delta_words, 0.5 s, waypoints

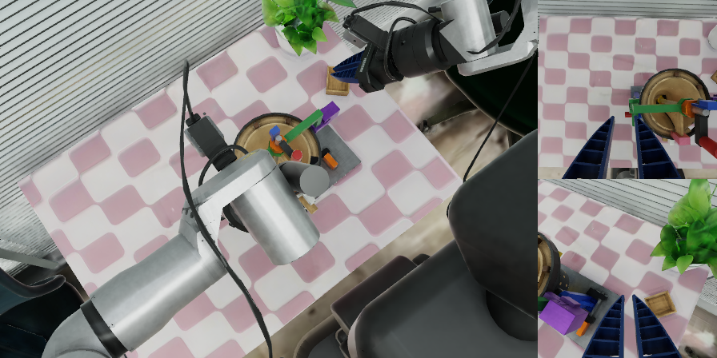R 141 938 461, -64 75 16, 35 10 93, 10. L -71 811 208, -25 90 35, 78 -2 62, 24. Camera 1120, 0 97 25, 100 0 0

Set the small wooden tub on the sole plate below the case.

R right 51 down 143 away 28 tipaway 9 ccw 14 tipleft 17 close 1 L right 0 tipaway 0 close 1
